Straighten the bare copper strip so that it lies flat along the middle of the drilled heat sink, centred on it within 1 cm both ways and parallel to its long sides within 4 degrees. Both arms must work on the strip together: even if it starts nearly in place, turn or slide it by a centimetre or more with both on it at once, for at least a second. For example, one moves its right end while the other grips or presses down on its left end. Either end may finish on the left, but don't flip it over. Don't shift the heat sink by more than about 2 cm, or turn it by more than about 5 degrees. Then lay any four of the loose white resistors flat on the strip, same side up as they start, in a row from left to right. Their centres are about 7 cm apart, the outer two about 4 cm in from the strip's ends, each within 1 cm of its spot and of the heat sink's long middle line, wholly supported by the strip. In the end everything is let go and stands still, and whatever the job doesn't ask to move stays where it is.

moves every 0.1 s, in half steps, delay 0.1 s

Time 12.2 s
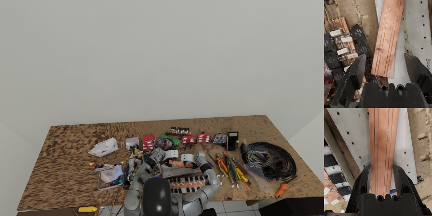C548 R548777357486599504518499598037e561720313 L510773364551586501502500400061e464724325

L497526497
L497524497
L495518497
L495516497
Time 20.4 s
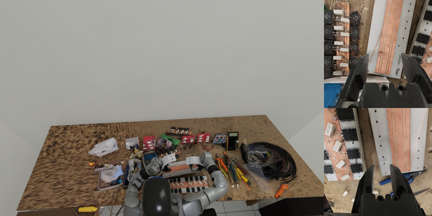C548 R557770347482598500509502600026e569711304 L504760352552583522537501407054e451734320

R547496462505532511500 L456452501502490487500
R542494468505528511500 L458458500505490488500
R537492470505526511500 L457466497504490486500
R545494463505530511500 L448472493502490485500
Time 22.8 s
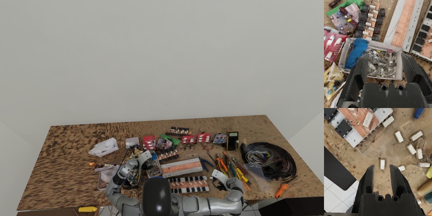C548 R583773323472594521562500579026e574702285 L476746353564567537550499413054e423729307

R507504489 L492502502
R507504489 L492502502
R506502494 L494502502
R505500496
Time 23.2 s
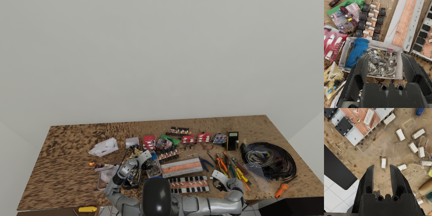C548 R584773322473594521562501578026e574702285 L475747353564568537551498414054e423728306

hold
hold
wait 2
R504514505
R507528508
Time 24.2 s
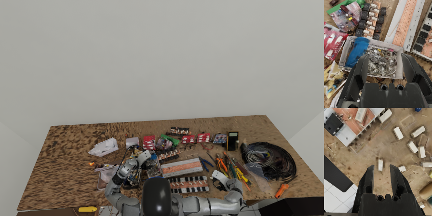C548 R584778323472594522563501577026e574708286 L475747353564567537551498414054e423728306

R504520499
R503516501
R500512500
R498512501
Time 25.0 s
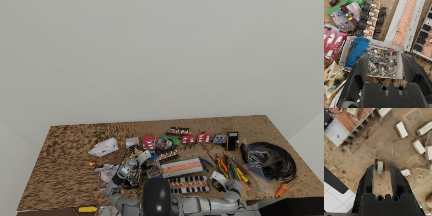C548 R585783323473594522564501577026e573713287 L475747353564567537551498414054e423728306

R497502499500496500493
R496502501500496500486
R496502501500496500488
R496502501498498501490
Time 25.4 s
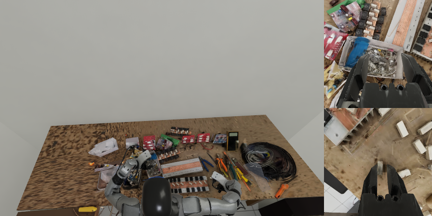C548 R585784323473594521563501578009e573714287 L475747353564567537551498414054e423728306

R498502501500498500493
R498502501500500500494
R500500500500500500495
R499500498498500501495
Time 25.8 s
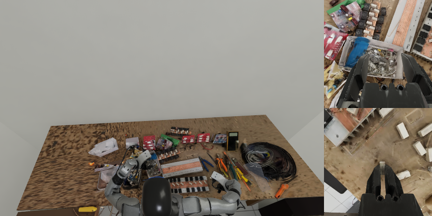C548 R585784323472594521562501578007e573712287 L475747353564567537551498414054e423728306

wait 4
R498478501500498500493
R498454501
R479422515503494501493
R459404530505492503493
R435432541506490505493
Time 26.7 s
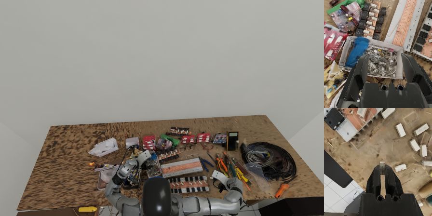C548 R583771324474595518558501581007e573704287 L475747353564567537551498414054e423728306

R418470547504492507493
R414496548502492506493
R422494545502492499493
R426498540501492497493
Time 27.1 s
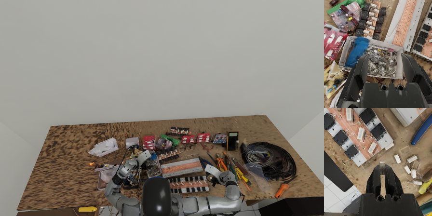C548 R568769332470594518554501584007e573699289 L475747353564567537551498414054e423728306

R424500538500492500493
R451500526
R451498524501494497493
R443496526501492497493
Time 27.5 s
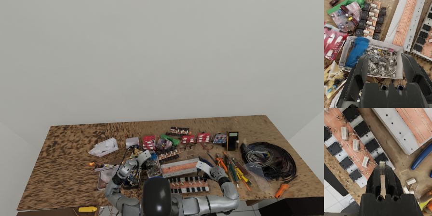C548 R560769336470594516552502585007e573702291 L475747353564567537551498414054e423728306

R421496537504490499493
R452498521501494497493
R453498519501494497493
R442496522501492497493
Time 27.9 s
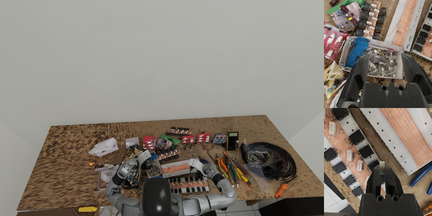C548 R550769340470594515548502587007e572707296 L475747353564567537551498414054e423728306

R420496531502488499493
R422498524501488497493e479544546
R423500522501488497493e473542546
R424496524504490499493
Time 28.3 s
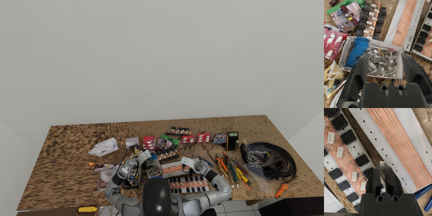C548 R533770345468594512541503591007e568713304 L475747353564567537551498414054e423728306

R450490522506492498493
R450496514504492499493
R438494517504490499493
R417492522504488501493
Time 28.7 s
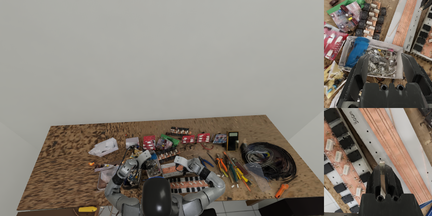C548 R522769347467594510536503593007e562718311 L475747353564567537551498414054e423728306

R418494519504490499493
R426496517503490497493
R436496516504492499493
R448496516506494498493
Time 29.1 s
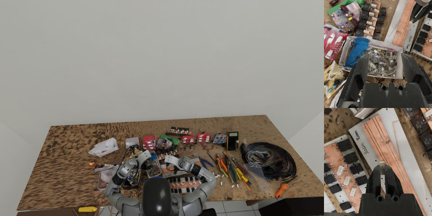C548 R510770349467594508532503595007e554721318 L475747353564567537551498414054e423728306

R466494513506496500493
R473498513506496500493
R475502514506496500493
R471504513507494502493
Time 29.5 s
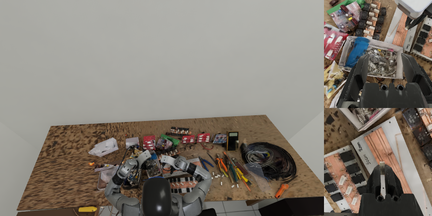C548 R506771349468595507531503595007e551722321 L475747353564567537551498414054e423728306

R475502514507494502493
R476500512507494502493
R478498511507494502493
R481496512508496504493
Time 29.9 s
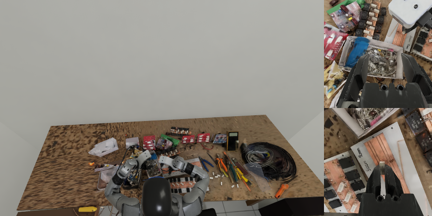C548 R504774350469595507530503595007e548724321 L475747353564567537551498414054e423728306

R485498511508496504493
R487500510506496505493
R488500508505496503493
R487496506505496503493
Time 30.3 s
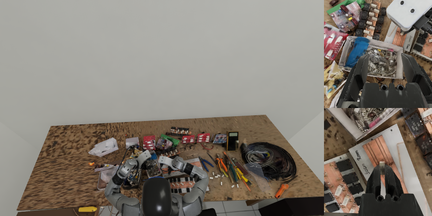C548 R504775350468595507530502596007e548724321 L475747353564567537551498414054e423728306

R487494506505496503493
R489492505505496503493
R489492505505496503493
R489490505505496503493
R489490505505498503493
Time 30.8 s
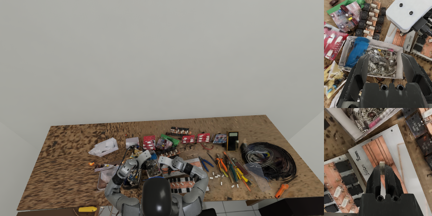C548 R503775350468595508529502596007e547724321 L475747353564567537551498414054e423728306

R493492504
R495494506
R499496503
hold
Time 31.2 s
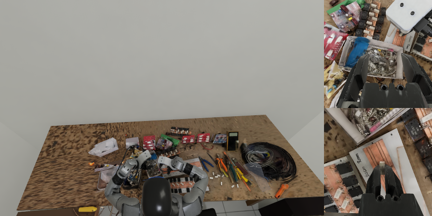C548 R502775351467594509528501596007e547724322 L475747353564567537551498414054e423728306

hold
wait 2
R496502501
R495504504
R497508503
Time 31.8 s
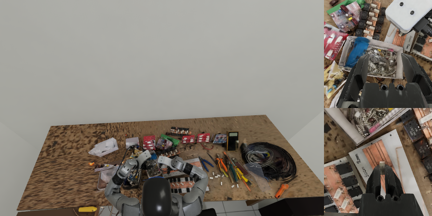C548 R502774351467594509528501596007e547724322 L475747353564567537551498414054e423728306

R499512503
R500512500
R501510497
R503508495497500499516
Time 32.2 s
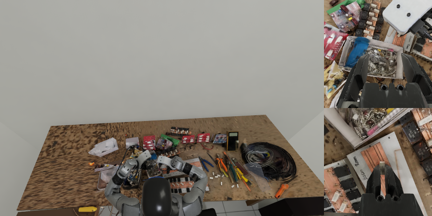C548 R501775352467594510528500596008e546725322 L475747353564567537551498414054e423728306

R503508495498500501516
R503508495498500501513
R503508495
R502504499
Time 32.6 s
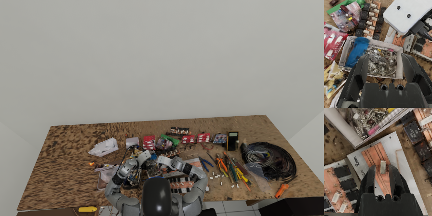C548 R501776352467594509528500596022e546725322 L475747353564567537551498414054e423728306

hold
hold
R501478497
R501456497
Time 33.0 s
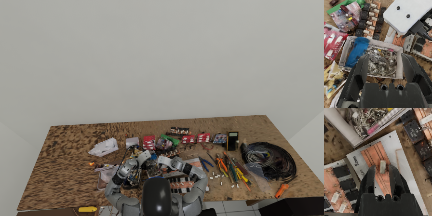C548 R502776352467594510528500596022e547724322 L475747353564567537551498414054e423728306

R529452499499498496500
R553464496496494495500
R563476495496494493500
R558488490494490495500
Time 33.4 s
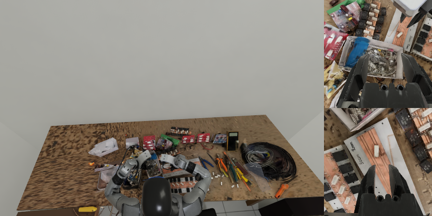C548 R512769352472596509527499596022e553718320 L475747353564567537551498414054e423728306

R565494492496492493500
R572500496496492493500
R576502495497492490500
R577502493497492490500
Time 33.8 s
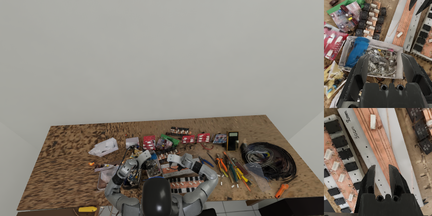C548 R524769351476597506524500597022e559714317 L475747353564567537551498414054e423728306

R577502491497492490500
R579502490497494490500
R581502490497494490500
R578500488498494492500
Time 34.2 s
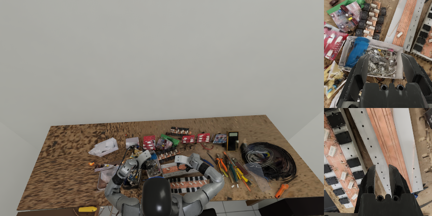C548 R540769349483598503519500598022e565709311 L475747353564567537551498414054e423728306

R578500488500494492500
R581500485499494490500
R581500485499494490500
R583500483499494490500
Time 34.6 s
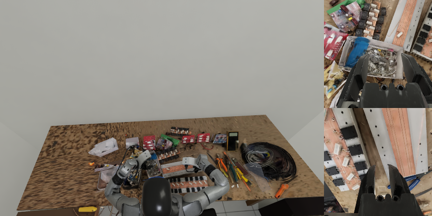C548 R554769346488599502515500599022e568706306 L475747353564567537551498414054e423728306

R584500480499494490500
R581498479499496490500
R576504481497496490500
R567506481497498490500e507506483
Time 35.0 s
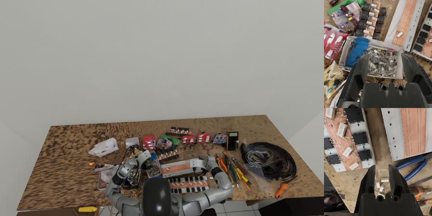C548 R566770343494600500511501599022e570705302 L475747353564567537551498414054e423728306

R560508483498498492500
R548502491502498493500
R537498499
R528500495
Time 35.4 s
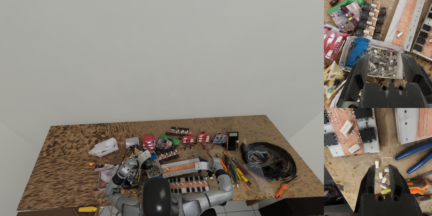C548 R573771341497600499509501600022e571706300 L475747353564567537551498414054e423728306

R525502494
R524504495501502496500
R525506492
R523506493
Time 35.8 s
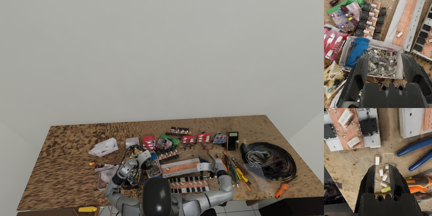C548 R576772340498600500508500600022e571706300 L475747353564567537551498414054e423728306

R520508492
R518508492
R518506492499502496500
R515504493
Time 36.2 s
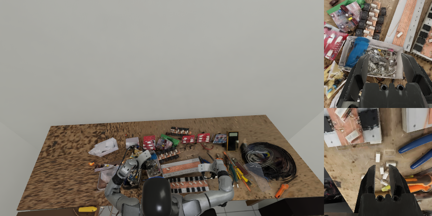C548 R578773339499600500508500600022e571706300 L475747353564567537551498414054e423728306

R511502495
R509502495
R507502496
R507502496
R508500493
R507500496
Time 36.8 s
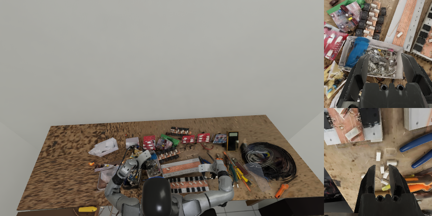C548 R579773339500600499508501600022e571707300 L475747353564567537551498414054e423728306

R506500498
R502498499
hold
hold
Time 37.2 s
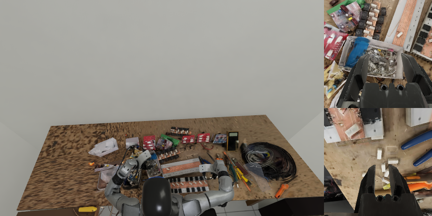C548 R579773339500600499508501600022e571707300 L475747353564567537551498414054e423728306

hold
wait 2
R500516500
R501530497500502500500
R501528497
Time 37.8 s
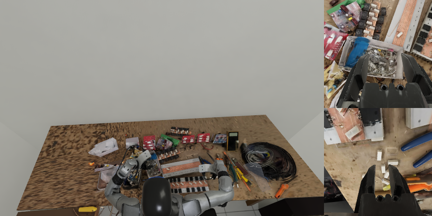C548 R579775339499600500510500600022e571707300 L475747353564567537551498414054e423728306

R505524496
R504522499
R503526497
R504522499
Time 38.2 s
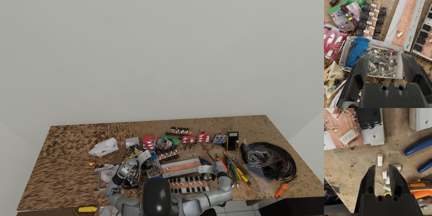C548 R579780338499600500511500599022e570710301 L475747353564567537551498414054e423728306

R503518497
R501512497
R501512497
R502514499
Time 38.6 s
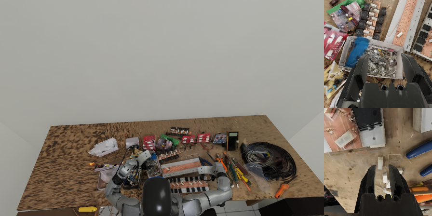C548 R579782338499600500511500599022e570712301 L475747353564567537551498414054e423728306

R501518497
R503512497
R501508497497500499493
R501504497497500499493
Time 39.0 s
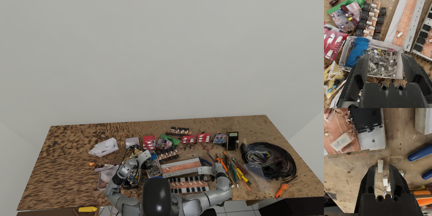C548 R579783338499600500511500599018e569713302 L475747353564567537551498414054e423728306

R501504497498498501488
R502502499500498500489
R500502500500498500492
R498502501499498498494
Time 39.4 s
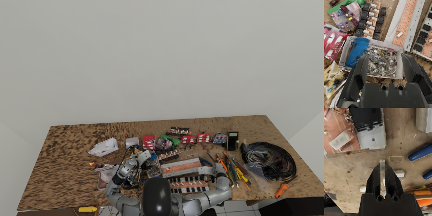C548 R579784338499600500511500599007e569713302 L475747353564567537551498414054e423728306

R498502501499498498495
R500502500500500500495
hold
hold
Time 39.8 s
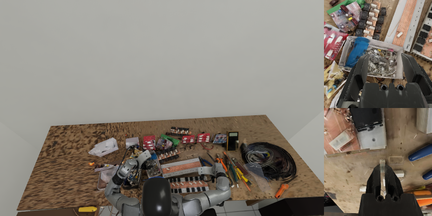C548 R579784338500600500510500599007e569713302 L475747353564567537551498414054e423728306

hold
hold
R497480499
R496458499
R479424507500504500493
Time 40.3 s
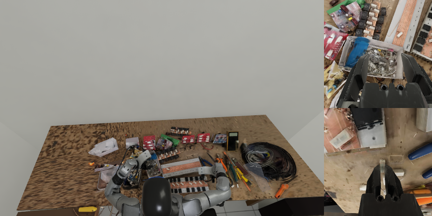C548 R580781338501600499511501599007e570711301 L475747353564567537551498414054e423728306

R466404517
R442426529503506501493
R424464532501506504493
R420486531501506504493
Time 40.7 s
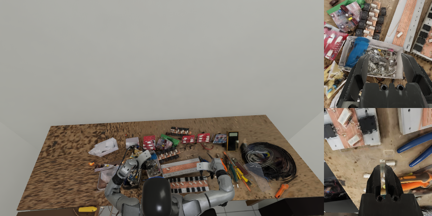C548 R571770341500600499513501599007e570705301 L475747353564567537551498414054e423728306

R424490530503508501493
R426492531502508499493
R428492531503506497493
R431494528503506497493
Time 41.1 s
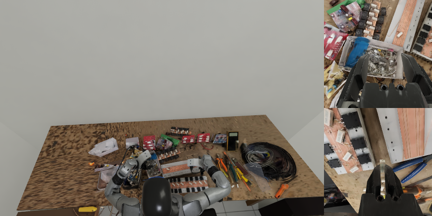C548 R557770346498600499516502599007e567708307 L475747353564567537551498414054e423728306

R431492526503508497493
R429492526503508497493
R427492523503508497493
R427492523503508497493
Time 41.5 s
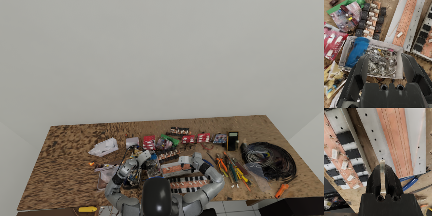C548 R543770350499600498520502598007e562712314 L475747353564567537551498414054e423728306

R427492521503508497493
R429492522503508497493
R434494518504508499493
R443492518504508499493
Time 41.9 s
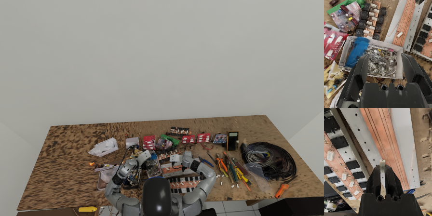C548 R529770352499600498524503597007e554715321 L475747353564567537551498414054e423728306

R457492518506508498493
R474490517506504498493
R484498516506502498493
R482502516506502500493
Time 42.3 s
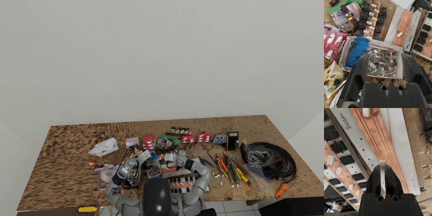C548 R523771353500600497528503596007e547717325 L475747353564567537551498414054e423728306

R478506515
R484504516506500500493
R487502512
R489500512
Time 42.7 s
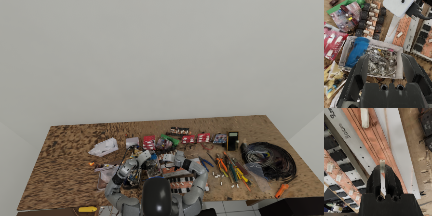C548 R520773353500600498528502596007e545718325 L475747353564567537551498414054e423728306

R492502509
R497504509
R499506509
R497502509
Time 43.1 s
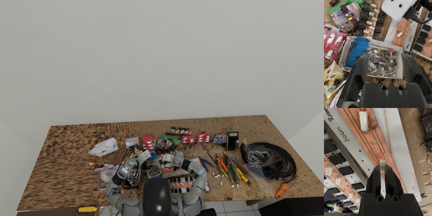C548 R520775353500600497529502596007e544719325 L475747353564567537551498414054e423728306

R495498510
R495494510
R495492510
R494492508
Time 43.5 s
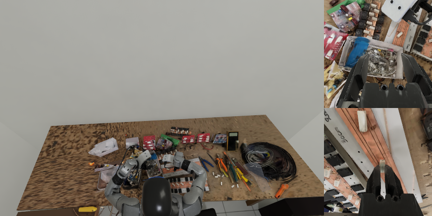C548 R520775354501600498528502596007e544719325 L475747353564567537551498414054e423728306

R494492508
R496492508
R497494505
R497496505
R499496504
